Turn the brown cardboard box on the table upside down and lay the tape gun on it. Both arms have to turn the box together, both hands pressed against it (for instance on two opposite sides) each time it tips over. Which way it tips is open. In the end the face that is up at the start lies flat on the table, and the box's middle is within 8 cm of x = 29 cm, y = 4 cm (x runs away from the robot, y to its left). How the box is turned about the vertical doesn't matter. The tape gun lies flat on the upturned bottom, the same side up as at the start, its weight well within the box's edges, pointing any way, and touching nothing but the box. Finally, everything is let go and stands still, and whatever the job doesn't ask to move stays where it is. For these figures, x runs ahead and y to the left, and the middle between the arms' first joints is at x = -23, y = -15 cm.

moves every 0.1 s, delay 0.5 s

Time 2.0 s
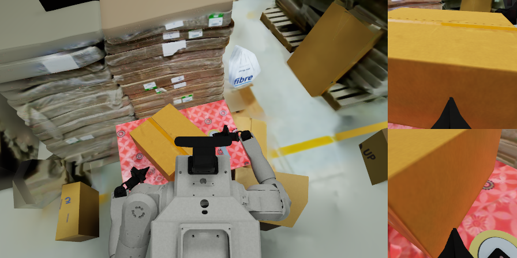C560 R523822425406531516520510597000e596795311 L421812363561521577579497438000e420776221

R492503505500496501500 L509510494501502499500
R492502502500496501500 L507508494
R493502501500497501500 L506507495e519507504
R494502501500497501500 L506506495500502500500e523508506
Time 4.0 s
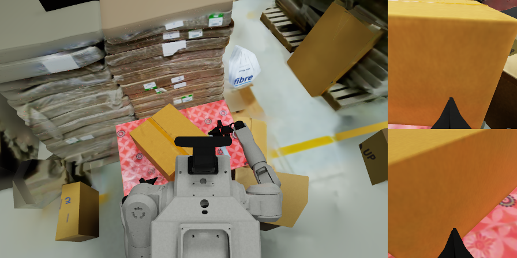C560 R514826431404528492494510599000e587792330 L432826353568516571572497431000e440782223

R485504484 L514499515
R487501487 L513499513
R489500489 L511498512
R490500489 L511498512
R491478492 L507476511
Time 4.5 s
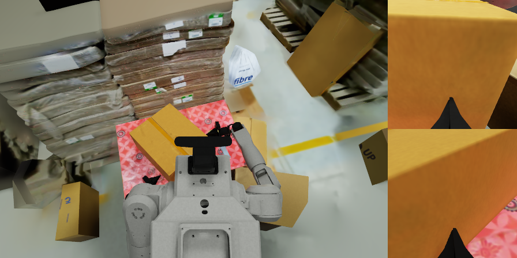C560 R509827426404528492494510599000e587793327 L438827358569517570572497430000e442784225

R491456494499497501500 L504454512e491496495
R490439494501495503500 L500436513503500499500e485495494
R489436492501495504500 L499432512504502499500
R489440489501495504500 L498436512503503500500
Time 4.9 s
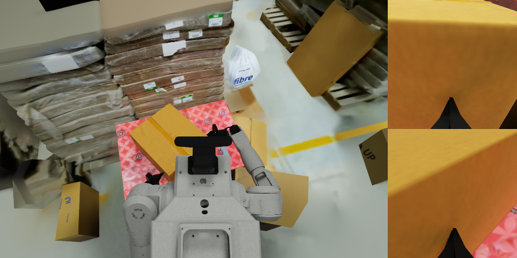C560 R506827424404528494496509600000e587795324 L441828362569517570572497430000e443785227

R491443488501495503500 L499441511502503500500
R492445487501494503500 L498443511502504500500
R492445487501494504500 L497442513503504500500e485510517
R492449486502494504500 L498445513503505500500e483511521
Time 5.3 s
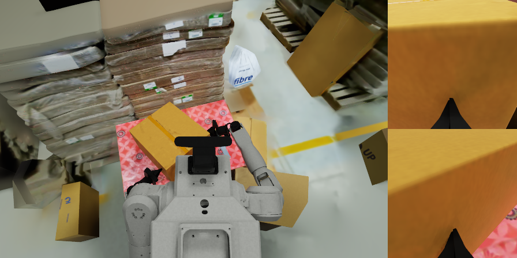C560 R505810426405530496499509600000e589794324 L439811366568520571573496432000e439784226

R492451486502494504500 L498448513503504500500
R492456484502494504500 L499453511502505500500
R492458483501494504500 L499456510502506501500
R492464482501494504500 L501461509502506501500
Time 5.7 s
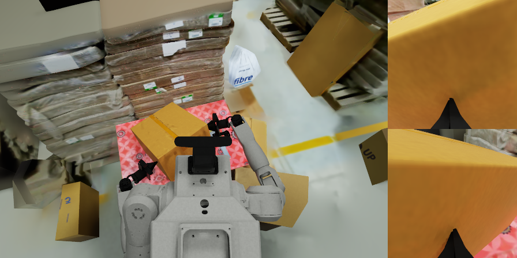C560 R504794425405530496498507600000e592792326 L435795369568522569572496431000e433785228

R493467482502494504500 L502465507502505501500
R493472482501494504500 L504470505503505500500
R493476481501494503500 L505473503503505499500
R493480482501494503500 L507478501502505499500
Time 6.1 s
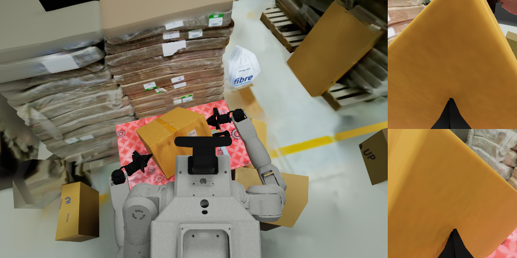C560 R504777424404529496497504600000e594790329 L430778374570525567570497429000e424788236

R494483481501495504500 L508481499502505499500
R495487482500495504500 L512486496503505498500
R495491481499495503500 L513489493503504498500
R496498481499495503500 L514494491502504498500
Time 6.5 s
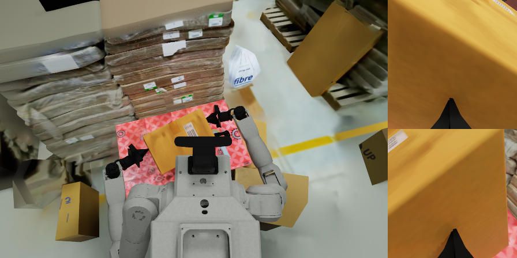C560 R504770422404528495496502600000e595789329 L427770377570527566569499427000e416789241

R496500481499496503500 L515497489502503498500
R495502483499496503500 L514500492502503498500
R494503485499495503500 L513502494502503498500
R490504492500495503500 L509504501503503498500
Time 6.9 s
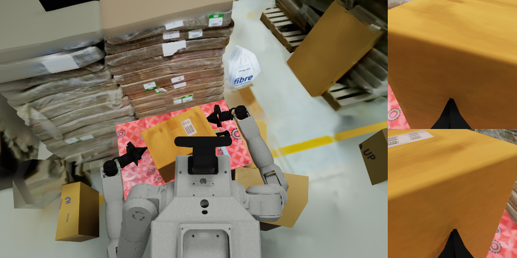C560 R505766420404527495494499600000e596789329 L426767377571528564567499426000e413789243

R487506497500495503500 L505505507503503498500
R481507507499496503500 L499506517502503498500
R476511514499496502500 L494510524
R473512520499496501500 L492512529
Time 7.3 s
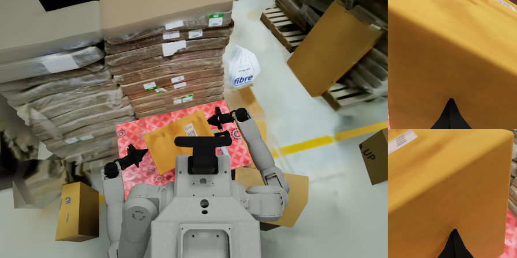C560 R506769418404527495495500600000e596790326 L427770375571528564567499426000e414789241

R473513521499496500500 L492514530
R476513514498496500500 L495512524
R476513514498496500500 L495512524498502499500
R475515516498495500500 L493514526498502499500
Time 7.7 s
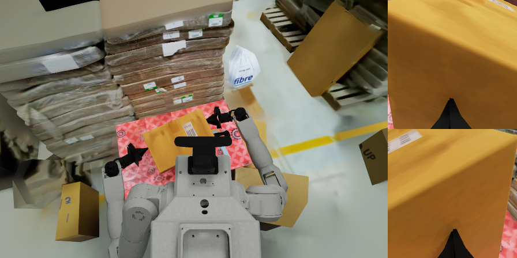C560 R504771423403525495494499600000e594790329 L425772380572525565566501425000e413790245

R473514518498495500500 L492515528498503499500
R490509511498495500500 L488510509499503500500
R509505504498495500500 L484504491499503500500
R522512493499496500500 L489511475
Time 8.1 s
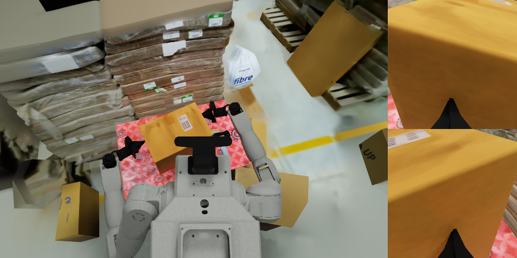C560 R498774434403524495495498600000e586788339 L419774392573523565566502425000e407793257

R527518489 L495520470
R524519489 L501519475
R521522484 L508521475
R518522479 L512521475
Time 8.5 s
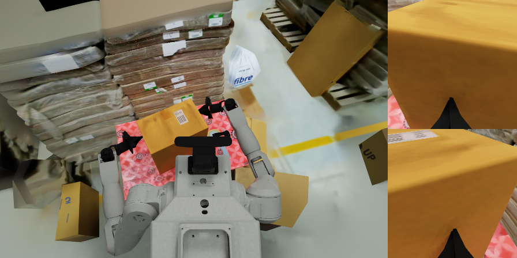C560 R493778443403524492492499600000e581786345 L414778399574524563565501424000e403793264

R517521477e521505475 L513521473
R516525474e521505473 L514526472e517492468
R519526475 L515525473e517492470
R515524476 L515522475
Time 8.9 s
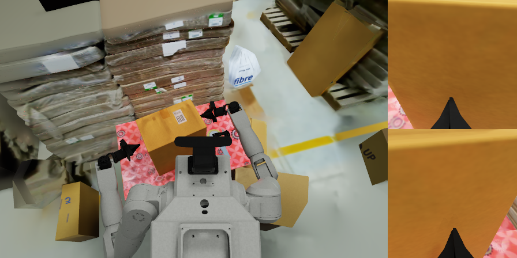C560 R500784438404525490489500599000e585787341 L411784389574525563565500424000e406791255

R510515484 L510514484
R508511488 L508511488
R508508490 L508510489
R508508490 L507509489
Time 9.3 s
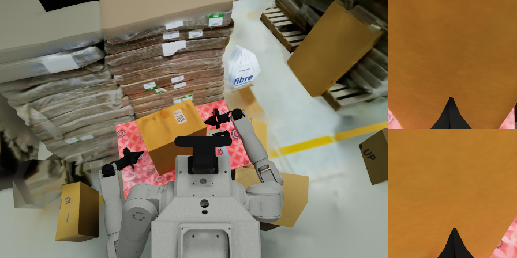C560 R506792430404524489489500599000e591789333 L416792380575524562564500423000e412790245

R508509491 L508509489
R506509491 L506508491
R505505494 L505505493
R505503495 L504504494
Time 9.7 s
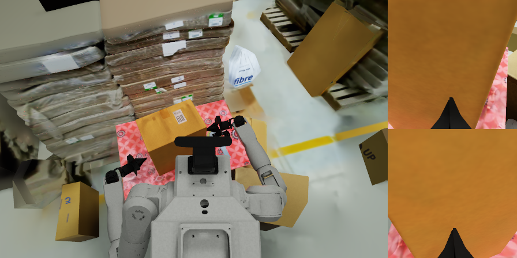C560 R509799423404524489488501599000e594791325 L419798374575525562564500423000e417788238

R506503496 L504504494
R506504495 L505505494e514502497
R505504496 L504504495e515503499
R504502498 L504502497
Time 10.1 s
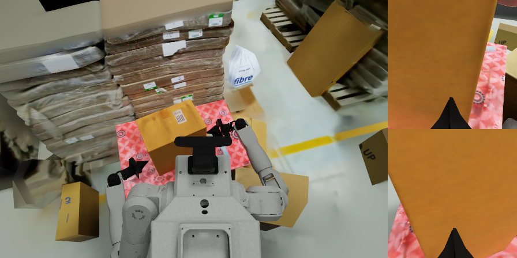C560 R511802419404524489488501599000e596792322 L421802370575524562564500423000e420787235

R503500500 L502500499
R503499501
R502498501
R502499501
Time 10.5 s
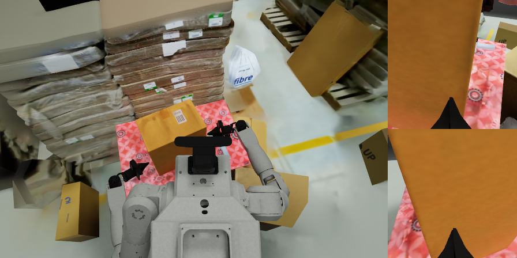C560 R512804417404524489489500599000e596792320 L423804368574525562564499423000e422787234

hold
hold
hold
hold
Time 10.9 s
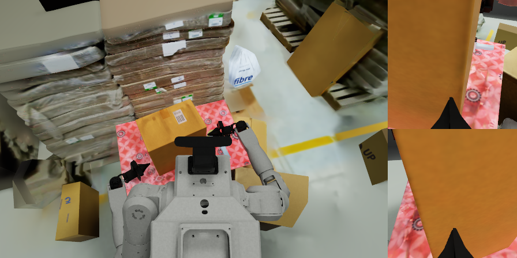C560 R512804417404524489489500599000e597792319 L423804368574524562564499424000e424787234

hold
R493500500500502500500 L493499508500502500500
R486499500500504500500 L487499515500504500500
R483500498500503500500 L492499523500503500500
R483500497499502500500 L502498525500503500500
R482500496 L511499518
R482500493 L514500512
R482501491 L512501508
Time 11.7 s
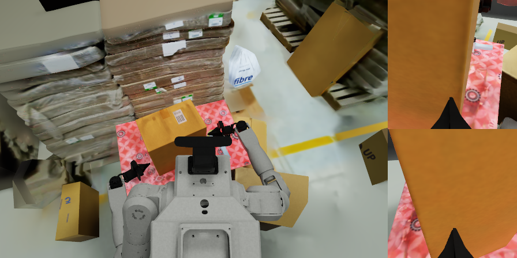C560 R512804418403524492491500600000e597792319 L423804369576525561563499422000e423788235

R483501492 L512501507
R489487491 L512488502
R491474488 L511475497
R493464484500496502500 L512465494
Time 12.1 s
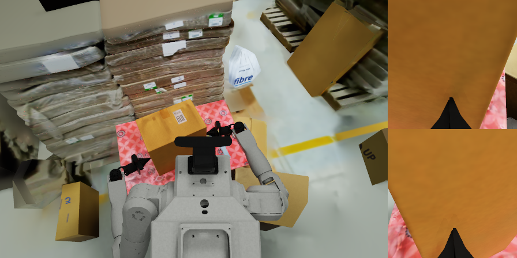C560 R507803417403525495495500600000e595794318 L424803377578524558559500419000e418791243

R494460485501496503500 L514461492502501498500
R494464485500495503500 L515464492502501497500
R494466485500495503500 L514467492502501497500
R494472484500494503500 L514472492502501497500
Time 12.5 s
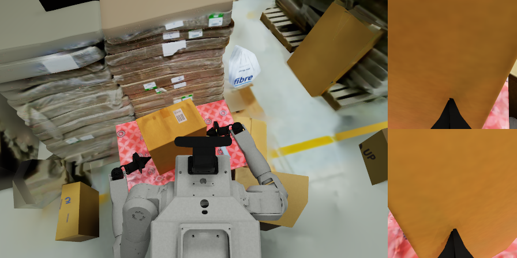C560 R505802417404527498498501600000e595794317 L425802378576527559562499421000e419791243

R494474485500494503500 L515474491502501498500
R494479485499494502500 L515479491501500498500e504495490
R493481485500494503500 L515483491502501497500
R493486485500494503500 L515488491502501497500
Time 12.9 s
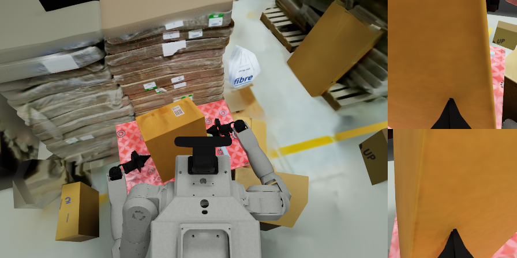C560 R506791415404527498499500600000e598793316 L426791376575528560563500422000e419790240

R493491486500494503500 L514491492502501497500
R492496488500495503500 L513496495502501497500
R491500489500495503500 L511501497502501498500
R487506495499495503500 L507505504
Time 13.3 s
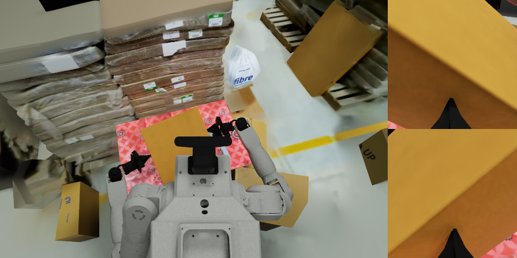C560 R508785413404528496496501600000e600791317 L429784372573528562565500424000e420788237

R484509500499495503500 L504508509502501498500e506508510
R478510510499495503500 L497509520502501498500e498512521
R474506518500496504500 L493507528502502497500
R478502513500496503500 L497503522502503497500
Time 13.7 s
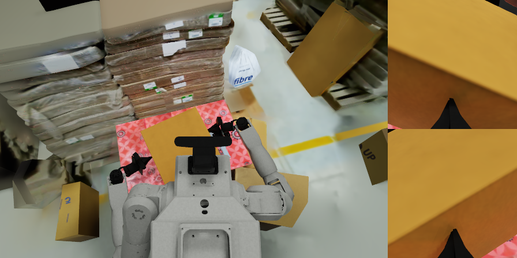C560 R509784413404528495495500600000e601791317 L430785370573528563565500424000e422787234

R477503513500496502500 L496504522502503498500
R475504517500496503500 L495504525502502498500
R471508523500496502500 L491508532
R470508524500496502500 L490508533
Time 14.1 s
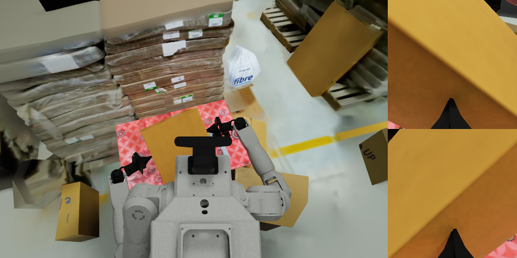C560 R506791419404527494494501600000e597792321 L427791376572527564567499425000e422790239

R471507523500496502500 L490507533502502499500
R470506523500496503500 L490506533502502499500
R476500513501497503500 L495501523502502499500
R476502512501497502500 L496504521503503499500
